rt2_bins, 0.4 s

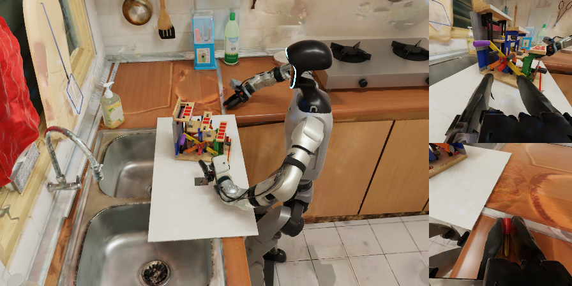R 301 -302 14, 73 39 -56, 47 -88 0, 13. L 313 118 66, 55 -84 -1, -84 -55 3, 40. Camera 143 1033 919, 12 -76 -64, -99 -16 0

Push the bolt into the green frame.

0 129 128 126 128 128 128 255 128 128 128 128 128 128 117
